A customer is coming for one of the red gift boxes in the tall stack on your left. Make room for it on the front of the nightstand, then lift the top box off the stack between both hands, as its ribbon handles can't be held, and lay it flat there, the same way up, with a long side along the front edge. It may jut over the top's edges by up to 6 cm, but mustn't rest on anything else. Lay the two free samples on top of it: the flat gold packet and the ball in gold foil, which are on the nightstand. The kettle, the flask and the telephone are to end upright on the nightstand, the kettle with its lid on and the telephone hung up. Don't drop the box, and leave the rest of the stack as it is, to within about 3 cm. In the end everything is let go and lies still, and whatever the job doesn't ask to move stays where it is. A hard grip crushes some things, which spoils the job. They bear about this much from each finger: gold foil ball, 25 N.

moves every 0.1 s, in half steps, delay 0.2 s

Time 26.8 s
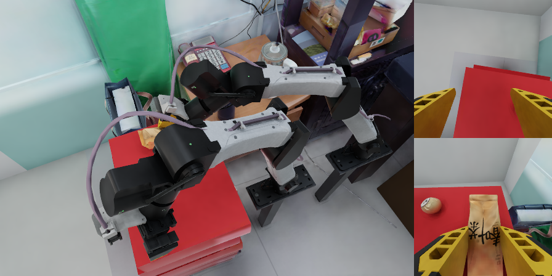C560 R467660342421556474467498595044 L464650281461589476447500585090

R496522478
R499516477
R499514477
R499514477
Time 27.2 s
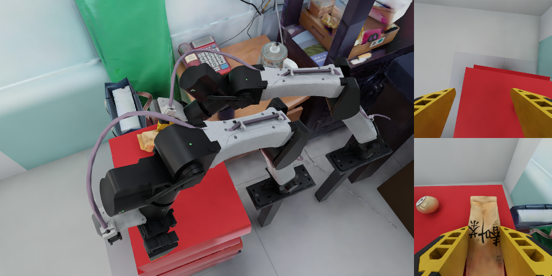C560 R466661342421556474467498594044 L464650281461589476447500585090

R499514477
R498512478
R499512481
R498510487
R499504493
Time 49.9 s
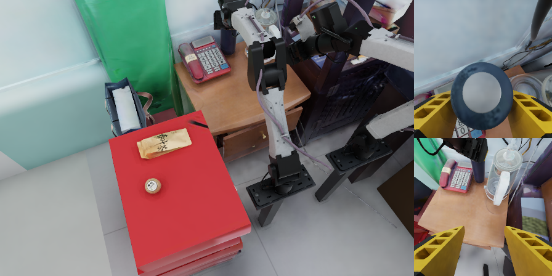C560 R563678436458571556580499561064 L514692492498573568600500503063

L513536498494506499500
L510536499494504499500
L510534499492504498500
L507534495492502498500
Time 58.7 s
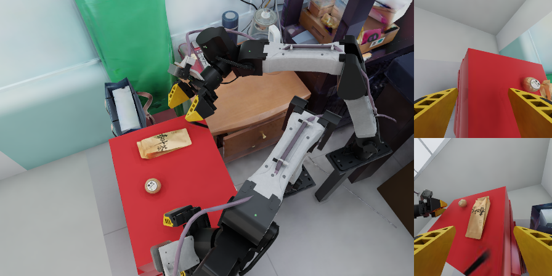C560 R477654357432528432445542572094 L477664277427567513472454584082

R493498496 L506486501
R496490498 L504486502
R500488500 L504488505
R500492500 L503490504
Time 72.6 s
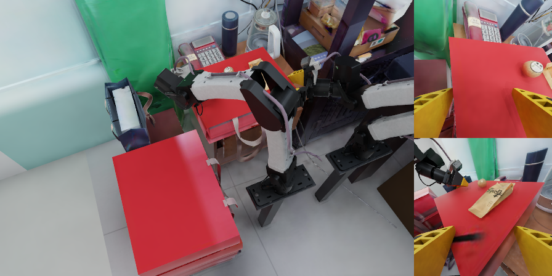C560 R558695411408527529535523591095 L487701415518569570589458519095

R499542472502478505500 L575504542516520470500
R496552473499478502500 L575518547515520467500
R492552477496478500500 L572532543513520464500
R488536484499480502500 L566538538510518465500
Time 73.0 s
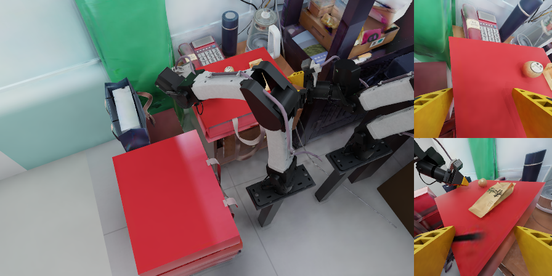C560 R559700411408526529535523591095 L487701418517568571590460517095

R488524493504482502500 L562538533507516465500
R493520492502486501500 L561536526505514469500
R498524492500488500500 L560538519503512470500
R508538498491498495500 L545546508495506475500
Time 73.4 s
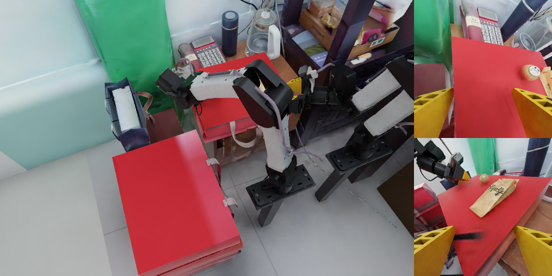C560 R558705412407526527534524591095 L486706420518568571590459516095

R519550503485506490500 L532556499491502479500
R528554515483516486500 L511552492487498486500
R540558526482526483500 L491552484482494495500
R544548533483526482500 L479540480482494495500
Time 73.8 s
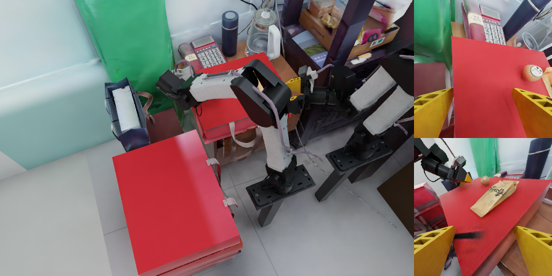C560 R558705412407525527532522592095 L486707420518568571589459517095

R548536542484528483500 L467528478483494498500
R537488545493522487500 L465494481488496496500
R524452552500516491500 L465464486495500497500
R515418549508512498500 L467442485498500499500
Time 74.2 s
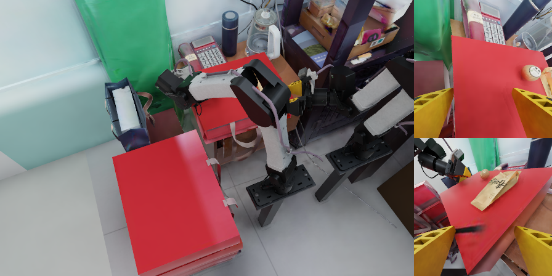C560 R560708410408532523533531589095 L487706419521570569588456518095

R509408543510512499500 L471430482503502504500
R514418537509514496500 L471430473502500505500
R519432540506520494500 L466430466500496513500
R523448542504522493500 L456436463497494519500
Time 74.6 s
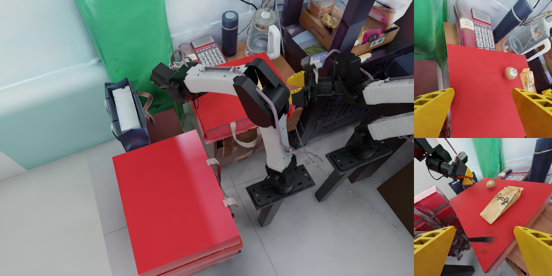C560 R559691409406529519528530591095 L490695419530566569584447514095

R522456544503524490500 L456446460494492520500
R522478548503524490500 L454474466491492518500
R520498552503524490500 L454496471489492517500
R520516552499524490500 L454512475488492514500
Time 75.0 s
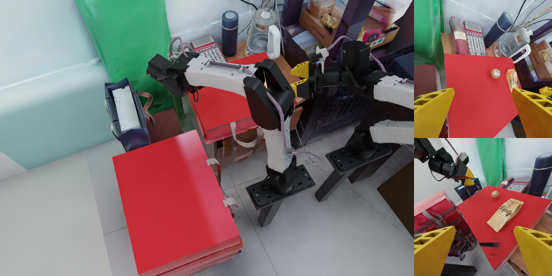C560 R560680408406528519526528592095 L490683417529564571585448511095

R521522550497526489500 L454516475488490514500
R520522552497526489500 L455518474488490514500
R520522552497526489500 L455518474487490511500
R519520549499524490500 L461518479487492511500
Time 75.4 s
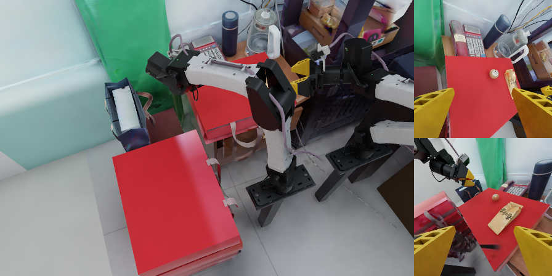C560 R560679408406527519526528592095 L489682416529563572585449511095

R518514539500520491500 L474520486488494509500
R513508527501516494500 L485524490488496505500
R508504518503510495500 L490522493490498501500
R505502512502506496500 L493516496
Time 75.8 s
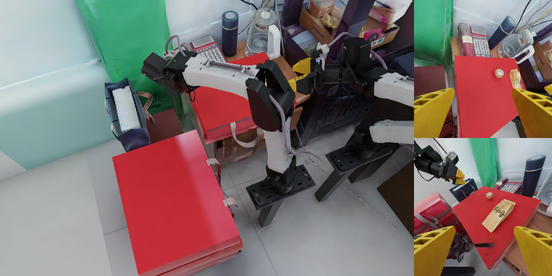C560 R561682412408531525534528590095 L485682414523567571588454515095

R503502506 L496512498
L498508499
hold
hold
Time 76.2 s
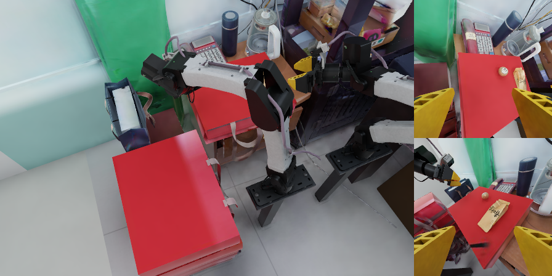C560 R562682414410532528537527589095 L484684413522569569588455517095

hold
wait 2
L500512513491500504500
L498526524478500507500
L494542533466498513500
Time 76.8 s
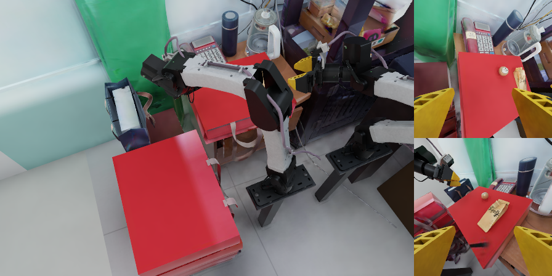C560 R562682414410532528537527589095 L484684413522570568588455517095

L499552540457498516500
L497554539455494521500
L493552535454490523500
L493536521465490518500
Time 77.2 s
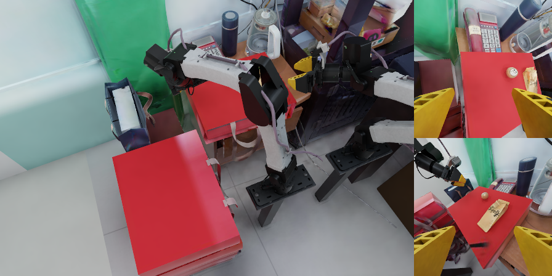C560 R562682414410532528537527589095 L483690419517582555591466522095

L491530518469490520500
L491526518471490521500
L495524522473492522500
L499520515478492515500
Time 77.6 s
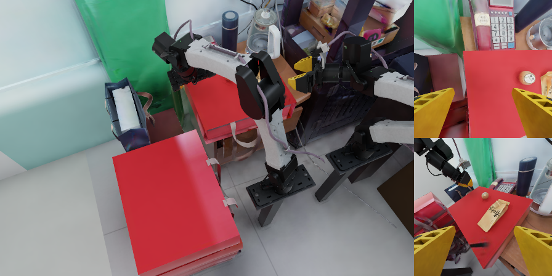C560 R562682414410532528537527589095 L481695423508591542594479529095

L496516512482492513500
L496512512483492514500
L499512515485494515500
L502512517485494515500
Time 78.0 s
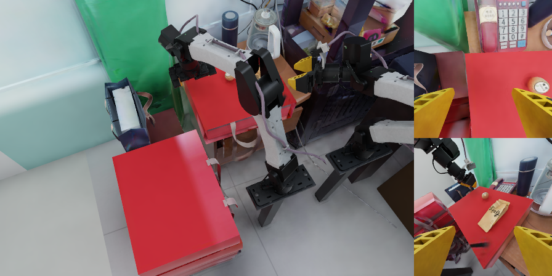C560 R562682414410532528537527589095 L481697425500594533594488532095

L499512518485494515500
L498510517487494516500
L499506511490494510500
L500504504494494508500
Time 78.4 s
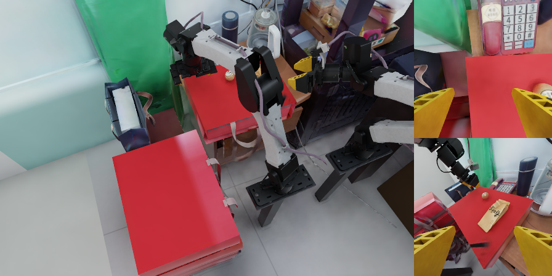C560 R562682414410532528537527589095 L481699428494596528594496533095

L501502503495496504500
L503502504496496503500
L504502505
L504502505
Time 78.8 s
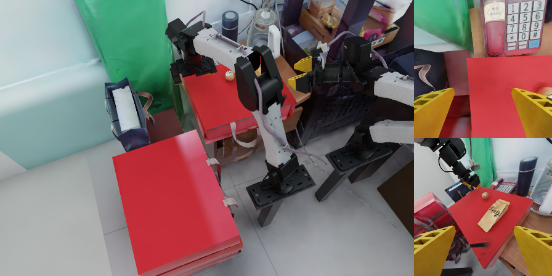C560 R562682414410532528537527589095 L480699428492596526594499534095

L505502503
hold
hold
hold
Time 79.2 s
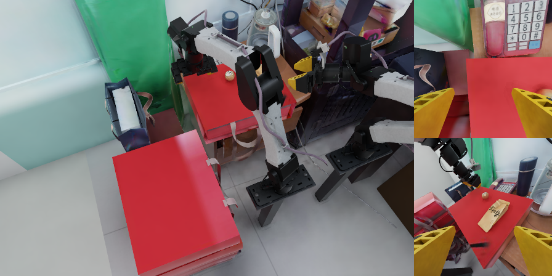C560 R562682414410532528537527589095 L481699428491596525594500535095

hold
L490500522502502501460
L481500544504500502460
L472506564505500503460
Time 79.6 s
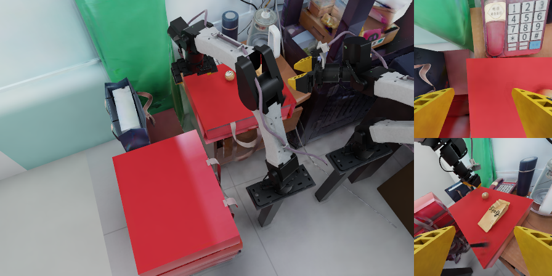C560 R562682414410532528537527589095 L480699429491597525594500535074

L471512571506500501460
L470522568502500501460
L474528561498500499476
L482524542498500499493
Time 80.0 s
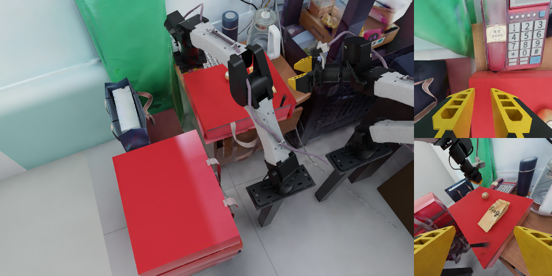C560 R562682414410532528537527589095 L475701441490596527594500535007

L490532522496500498500
L494532508494498499500
L496526503
L500528500
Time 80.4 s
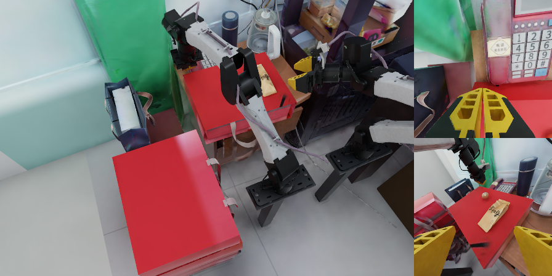C560 R562682414410532528537527589095 L473706446491597524594500535000

L501526498
L504526493
L507514488
L505500487
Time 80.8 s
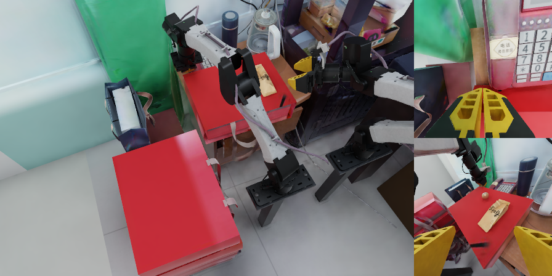C560 R562682414410532528537527589095 L473711446491597523594500535000

L508492481
L511488474
L513490468
L514490466
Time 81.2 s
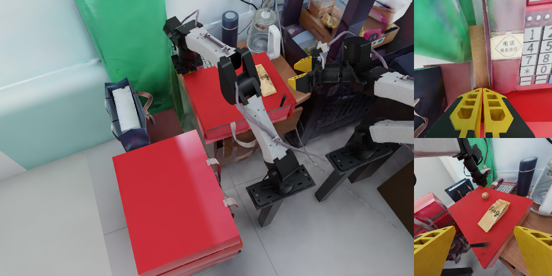C560 R562682414410532528537527589095 L473713447490597524594501535000

L512492470
L510494473
L508494477
L506496476
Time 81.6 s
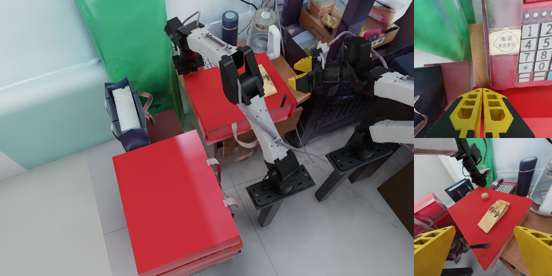C560 R562682414410532528537527589095 L474712445490596525594501535000

L506496476
L506494476
L503496481
L502498488
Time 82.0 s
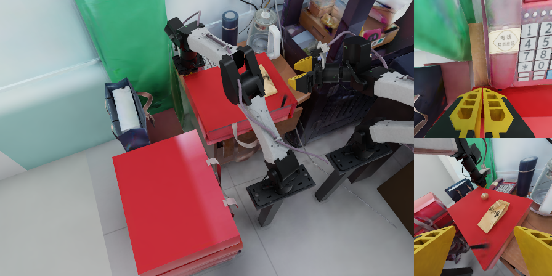C560 R562682414410532528537527589095 L474712444490596524593501536000

L502498492
L500500496
hold
hold
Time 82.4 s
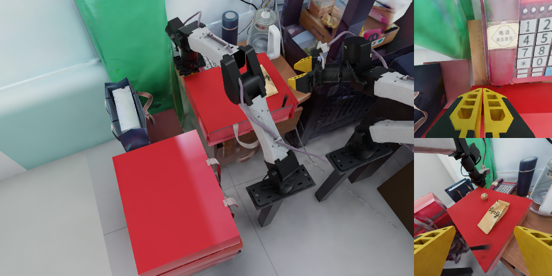C560 R562682414410532528537527589095 L475711444490597524594501535000

L496492503498502499540
L494486511500502500540
L491470516502502501540
L485462524505500503540
L487444516507500504540
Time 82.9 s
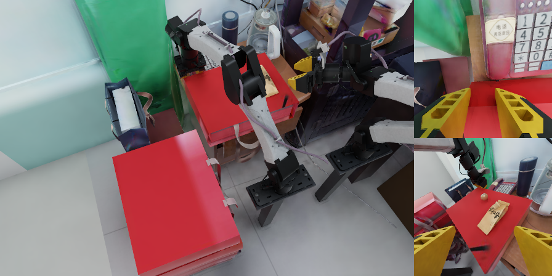C560 R562682414410532528537527589095 L477708441493598520594499534048

L489434503509498505526
L498432478512498507511
L502422458519498510500
L505416453521498511500
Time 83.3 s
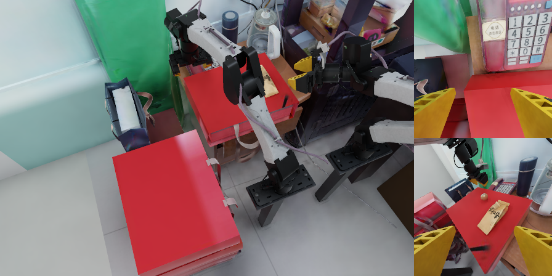C560 R562682414410532528537527589095 L478702438495598517594499534093

L503418465524500511500
L501444480520500509500
L504470488516500504500
L499478497514500503500
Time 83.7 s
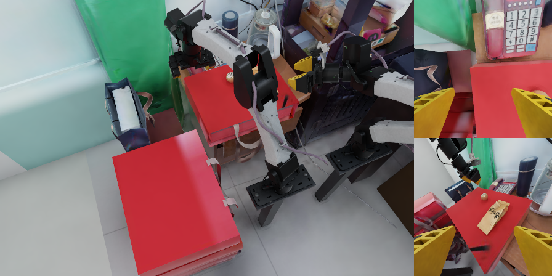C560 R562682414410532528537527589095 L480692428491597523594501535093

L496474503516500504500
L495468504517500507500
L495466504517500507500
L495466504517500507500
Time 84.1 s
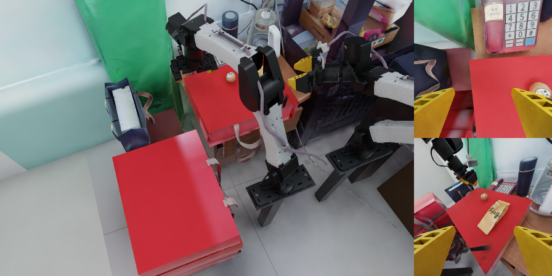C560 R562682414410532528537527589095 L481693424492597524594500534093

L494468503515500506500
L493470505515500506500
L491472513515500506500
L491472518513498505500
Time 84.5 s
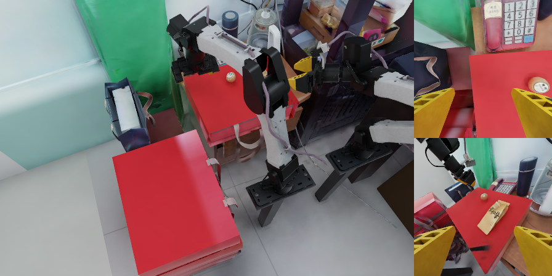C560 R562682414410532528537527589095 L482692422491596525594500534093

L490474519513498505500
L490474519513498505500
L490474519513498505500
L491476516512498504500
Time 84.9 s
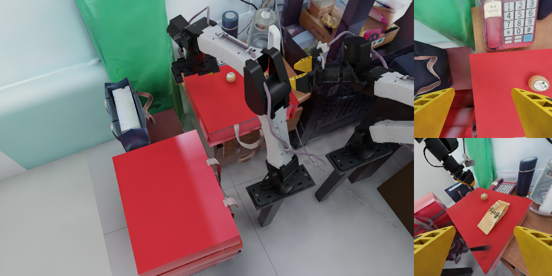C560 R562682414410532528537527589095 L482691422491596526594500534093

L493480512508498502500
L494484508506498501500
L494488508
L495492504
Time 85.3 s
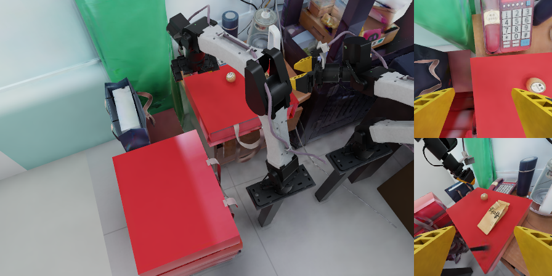C560 R562682414410532528537527589095 L482689424490595530594499534093

L496496503
hold
hold
hold
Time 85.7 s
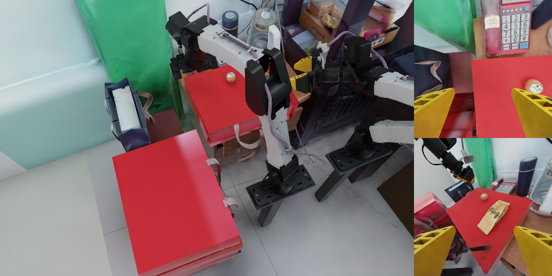C560 R562682414410532528537527589095 L481689424489595531594499534093

L504492480502498501460
L511484458504498502460
L523480433504496502460
L531484421503496499460
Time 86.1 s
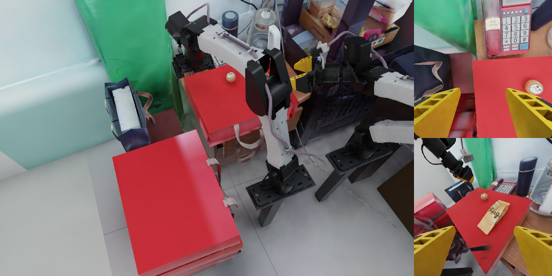C560 R562682414410532528537527589095 L481686422488594533593500536054

L537496418501496498460
L539506419499498497476
L544516419499498497495
L544518422500500496500
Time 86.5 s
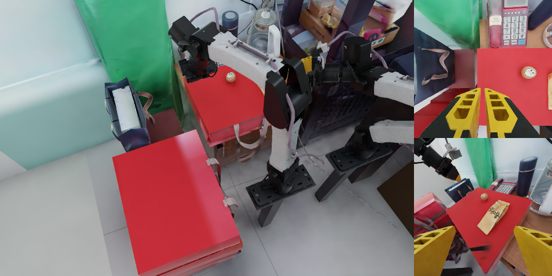C560 R562682414410532528537527589095 L485680409484592536591500541000

L549524422500500496500
L550528425499500497500
L553536426499500497500
L554540429501500498500
